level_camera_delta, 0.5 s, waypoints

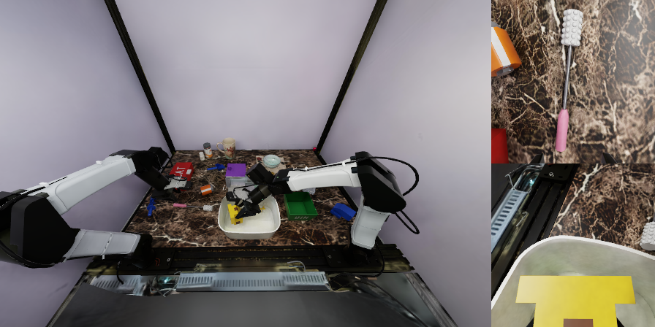R -37 527 304, -73 64 -26, -30 5 95, 42. L -311 511 373, 28 95 9, 0 10 -100, 41. Camera 643, 0 65 76, 100 0 0

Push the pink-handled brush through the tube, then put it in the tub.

R490536493503499499489 L449537513489506488499
